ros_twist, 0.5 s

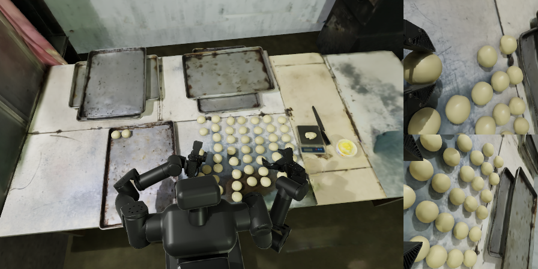R 378 -438 139, 76 31 -57, 38 -92 0, 108. L 453 -40 68, 65 -24 -72, -35 -94 0, 51. Camera -122 -14 1347, 48 -3 -88, -9 -100 -1

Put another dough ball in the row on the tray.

right_twist: {linear: {x: 0.000, y: 0.000, z: 0.000}, angular: {x: 0.00, y: 0.00, z: 0.00}}
right_gripper: {position: 0.108}
left_twist: {linear: {x: 0.031, y: 0.058, z: 0.001}, angular: {x: 0.01, y: 0.00, z: 0.10}}
left_gripper: {position: 0.049}
